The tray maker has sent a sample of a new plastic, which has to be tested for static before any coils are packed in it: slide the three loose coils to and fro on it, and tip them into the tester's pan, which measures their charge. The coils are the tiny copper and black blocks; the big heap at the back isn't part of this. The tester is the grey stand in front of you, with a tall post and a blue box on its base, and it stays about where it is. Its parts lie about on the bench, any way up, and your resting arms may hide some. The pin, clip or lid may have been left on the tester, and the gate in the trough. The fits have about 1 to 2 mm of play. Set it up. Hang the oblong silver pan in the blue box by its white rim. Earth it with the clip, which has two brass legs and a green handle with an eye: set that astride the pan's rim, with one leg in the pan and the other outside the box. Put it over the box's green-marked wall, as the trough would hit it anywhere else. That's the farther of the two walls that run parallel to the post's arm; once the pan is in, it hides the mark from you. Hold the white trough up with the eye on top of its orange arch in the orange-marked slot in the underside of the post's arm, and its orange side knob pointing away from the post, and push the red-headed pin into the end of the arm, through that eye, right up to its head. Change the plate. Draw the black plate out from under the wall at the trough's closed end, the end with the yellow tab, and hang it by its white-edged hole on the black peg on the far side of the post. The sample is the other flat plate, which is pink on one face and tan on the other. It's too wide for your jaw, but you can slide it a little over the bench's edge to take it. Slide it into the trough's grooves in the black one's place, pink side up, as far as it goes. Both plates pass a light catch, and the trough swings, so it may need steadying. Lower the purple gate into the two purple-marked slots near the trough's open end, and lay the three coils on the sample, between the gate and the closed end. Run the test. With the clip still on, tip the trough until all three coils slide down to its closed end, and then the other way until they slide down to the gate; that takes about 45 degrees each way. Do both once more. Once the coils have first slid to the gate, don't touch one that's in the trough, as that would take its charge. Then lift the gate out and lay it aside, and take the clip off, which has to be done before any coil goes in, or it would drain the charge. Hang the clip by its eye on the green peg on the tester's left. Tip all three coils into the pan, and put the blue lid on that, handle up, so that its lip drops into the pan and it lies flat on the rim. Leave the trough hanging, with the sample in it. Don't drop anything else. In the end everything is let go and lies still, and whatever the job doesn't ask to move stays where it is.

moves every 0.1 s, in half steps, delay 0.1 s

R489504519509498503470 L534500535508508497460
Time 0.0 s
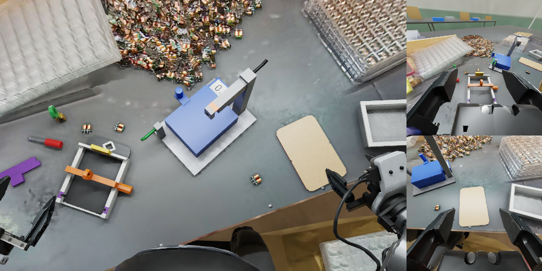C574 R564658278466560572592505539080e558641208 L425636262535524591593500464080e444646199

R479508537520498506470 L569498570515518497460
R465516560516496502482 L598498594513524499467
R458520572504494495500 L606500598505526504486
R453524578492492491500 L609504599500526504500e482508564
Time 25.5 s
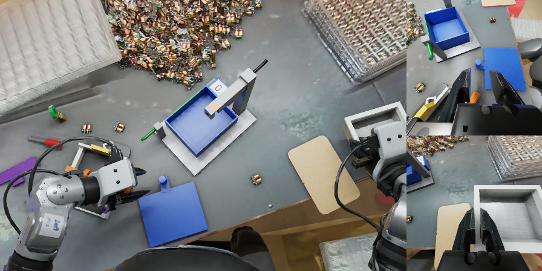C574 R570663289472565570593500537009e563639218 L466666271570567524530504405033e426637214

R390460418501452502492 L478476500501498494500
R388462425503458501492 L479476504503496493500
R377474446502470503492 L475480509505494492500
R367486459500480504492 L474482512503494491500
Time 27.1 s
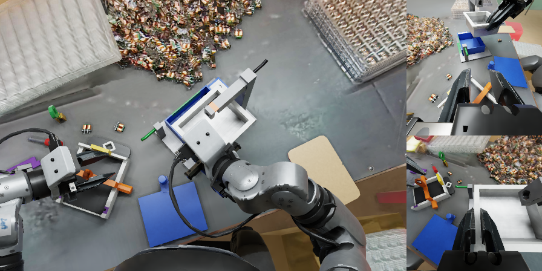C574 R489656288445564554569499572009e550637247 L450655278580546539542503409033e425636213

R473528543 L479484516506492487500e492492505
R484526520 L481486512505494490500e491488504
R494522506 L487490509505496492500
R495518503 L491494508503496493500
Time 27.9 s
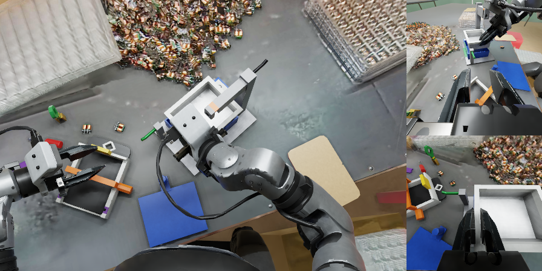C574 R485663295447566554571499570009e545637250 L446653280582538543546503411033e424635214

R494496502 L498496504
R492496503 L498496504
R492496503 L498496504
R492496503 L497498502
R492496503 L497498502
R492496503
R492496503
R492496503
R492496503
R492496503
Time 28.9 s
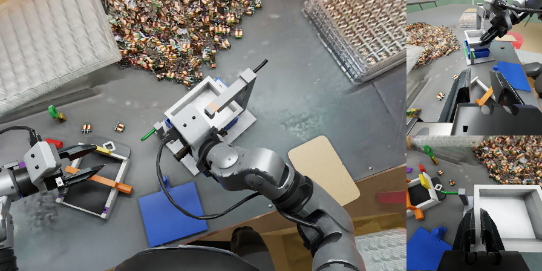C574 R485664295447566554571499570009e545637250 L446653280582538544546503411033e424635214

R494496502
R497496502
R499496503
R499496503
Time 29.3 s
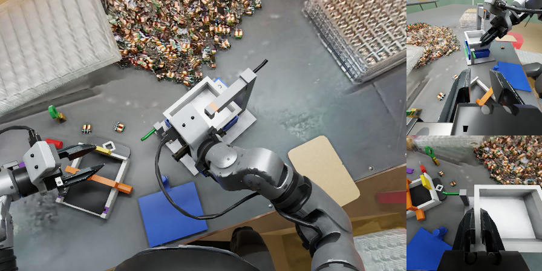C574 R484663295447566554571500570009e545637250 L446653281582537544547503412033e424635214

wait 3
R497504499
R496510500
R496514500
R495520496
R497518495
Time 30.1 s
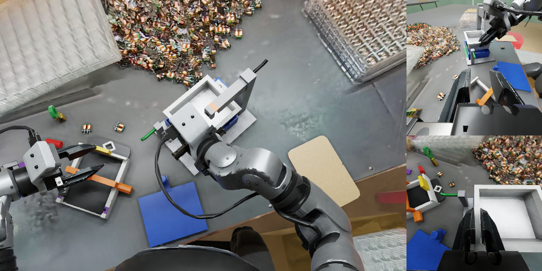C574 R484664296447565555571499570009e544637250 L446653281582537544547503412033e424635214

R500516496
R500512496
R500512496
R501514497
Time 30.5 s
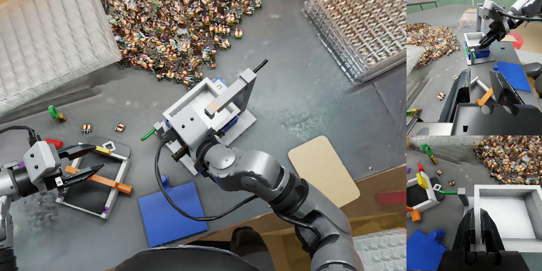C574 R484666296447565555571499570009e544638249 L446653281582537544547503412033e424635214

R501514497
R501516497
R501520497
R501520497
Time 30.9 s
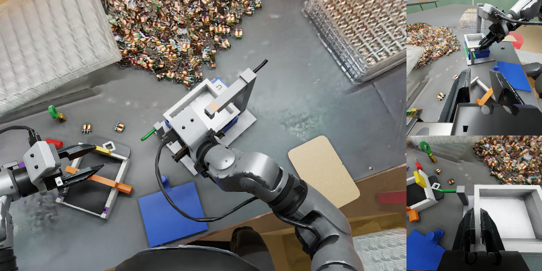C574 R484668296447565555571499570009e545638249 L446653281582537544547503412033e424635214

R501520497
R500520496
R500520496
R500520496
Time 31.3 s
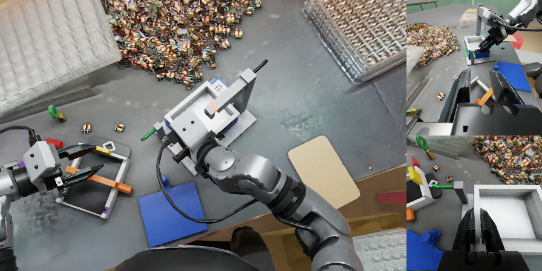C574 R484671296447565555572499570009e545639248 L446653281582537544547503412033e424635214

R498520497
R498522497
R500520493
R500500500500500500492
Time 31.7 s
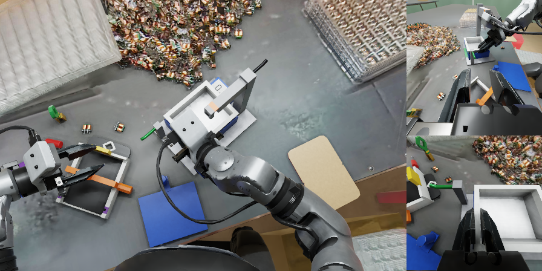C574 R483672297446563556572499570009e545639248 L446653281582537544547503412033e424635214

R500500500
hold
hold
hold
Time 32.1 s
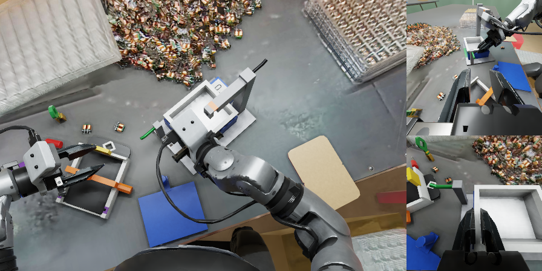C574 R483672297446563556572499570009e544639248 L446653281582537544547503412033e424635214

R501508494
R502512492497498499492
R502512492
R502518489
R503522486495498496492
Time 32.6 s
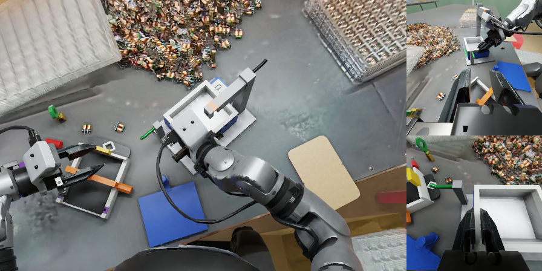C574 R483672297446563556572500570009e544639248 L446653281582537544547503412033e424635214

R500500500500500500492
hold
hold
hold
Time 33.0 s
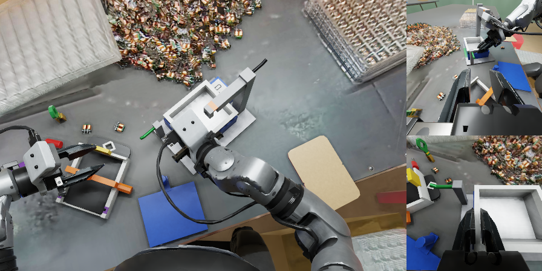C574 R483672297446562556572499570009e544639247 L446653281582537544547503412033e424635214

hold
R503500493498498497492
R504498488495498496492
R503498486495496496492
R502498492
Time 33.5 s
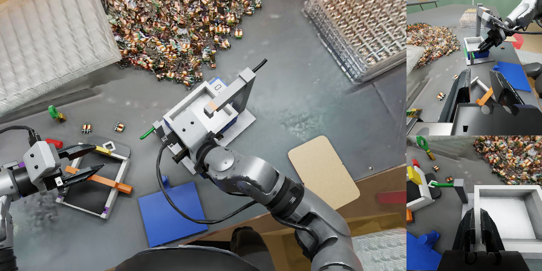C574 R484672296446564554571500571009e544639248 L446653281582537544547503412033e424635214

R501496497
hold
hold
hold
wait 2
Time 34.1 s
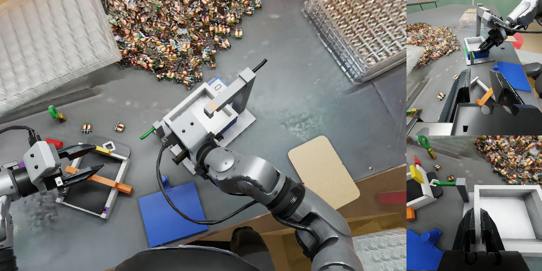C574 R484671295446565554570500571009e545639248 L446653281582537544547503412033e424635214

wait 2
R500506500
R501512502499502498492
R501514502
R501518502
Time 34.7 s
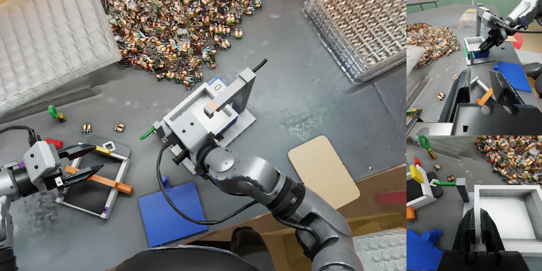C574 R484672295446565554571500571009e545639248 L446653281582537544547503412033e424635214

R498520501
R498518501
R498514501
R499510498
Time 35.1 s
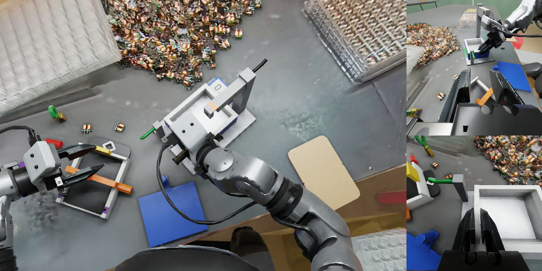C574 R484673296447565554571500571009e544639247 L446653281582537544547503412033e424635214

R501508497
R501506497
R501506497
R501506497
R499506498
R499506498
R501506497
R501506497
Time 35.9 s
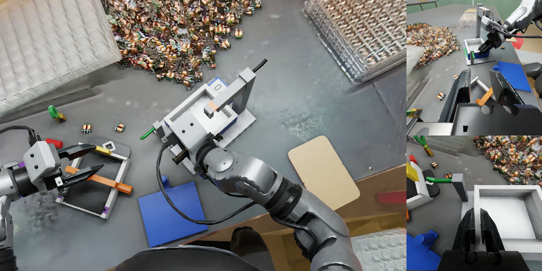C574 R483674296447565554571500570009e544639247 L446653281582537544547503412033e424635214

R501506497
R501504497
R501506497
R501506497
R501504497
R501504497
R501504497
R499506498
R499504498
R501504497
R501504497
R501504497
R501504497
R499504498
R501504497
R501504497500502500540 L483498514494476502494
R499504498500502500540 L462498527488450503494
R506486491500500500540 L448494534484432505500
R509466485500498500522 L444492536484430505500
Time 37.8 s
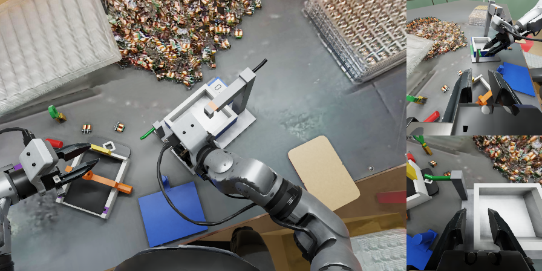C574 R484674296447565554572499570044e544639247 L442653283572541556561500421028e424634212

R515452479498498501509 L444496536484428505500
R516450478 L443500537483428504500
R528454456503486508500 L442508535483428504500
R539454435508472516500 L442514535482428505500
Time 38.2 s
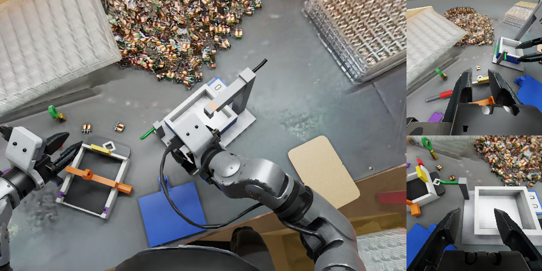C574 R487667292446565554570499571060e549638245 L432652289542549577589498454028e425635211

R545452421511460521500 L442524535480428506500
R531440418516456528500 L442530532480428506500
R533440422516456528500 L442536532477428505500
R533440422517456527500 L446542530475430506500
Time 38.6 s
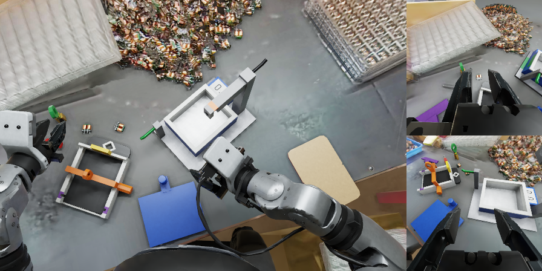C574 R497662279430557543554503584060e565633235 L423653296505556583600498496028e429640221

R535438425517456527500 L451540524477440505500
R537438424520456528500 L455540515478450507500
R533444436518462524500 L472538511485472507500
R528452451517468520500 L484540512492488505500
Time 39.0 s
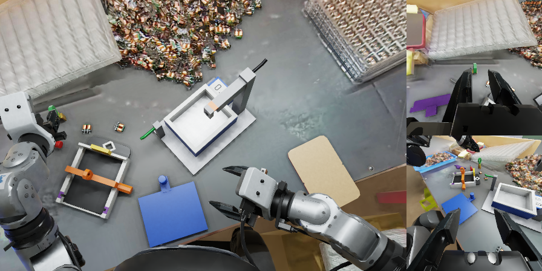C574 R504654264414544527531503595060e576622222 L416657301478563574596500529028e437644233

R523468469513478513500 L493534514
R519480478508484509500 L499526517
R512490490503492505500 L505516511
R509498499 L504508507
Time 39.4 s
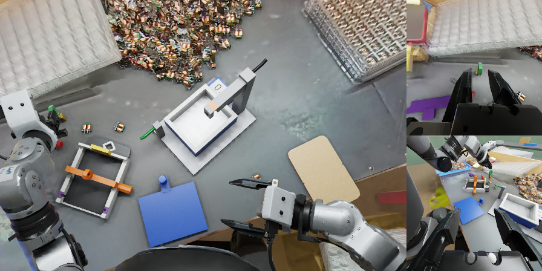C574 R507648258408535517517499598060e578616217 L414662302474565572594502533028e437644234

R507502500 L505502504
R506504501 L507504503
R506504501 L507502503
R506504501 L507502503
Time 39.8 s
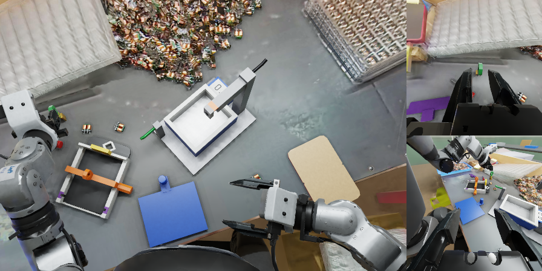C574 R507648258407534516516498599060e578616217 L414663302474565572594502533028e437644234

R506504501 L507502503
R506504501 L507502503
R506504501 L507502503
R506504501 L504500502
R506504501
R503502501
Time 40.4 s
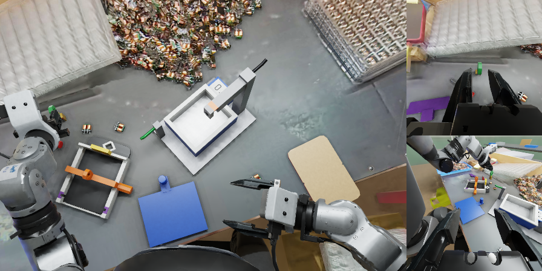C574 R507648258408535516516499599060e578616216 L414663303474565571595503532028e438644234

hold
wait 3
L500512507500502500500
L499524513500504500500
L496528512
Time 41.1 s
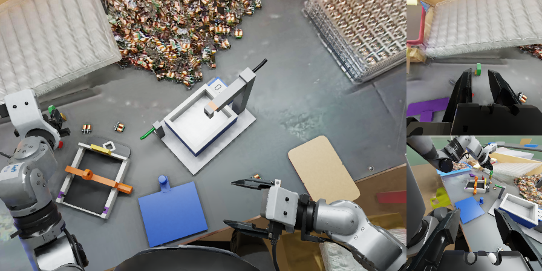C574 R508648258408535516517499599060e578616216 L415664304474564572595503531028e438644234

L492526510
L491524508
L493522507
L493516507
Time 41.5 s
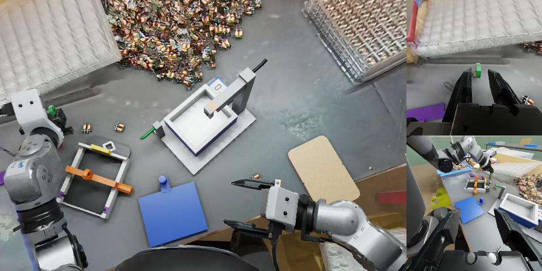C574 R508648258408535516517499599060e578616216 L414668305475565572595503530028e438644234

L494512506
L494512506
L494510506
L494510506
